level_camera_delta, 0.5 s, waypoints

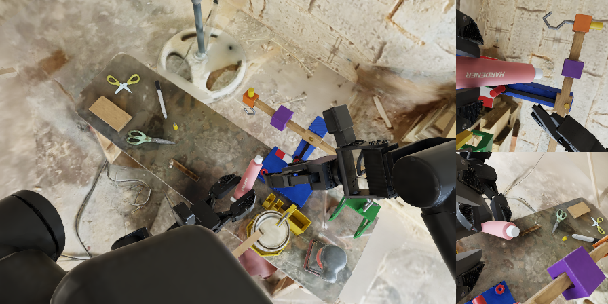R 113 682 207, -65 74 20, 73 52 44, 59. L 45 780 201, 75 10 65, 66 -22 -72, 40. Camera 995, 0 93 36, 100 0 0

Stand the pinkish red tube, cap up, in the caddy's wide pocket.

R500500500500500500499 L510490483505503495460
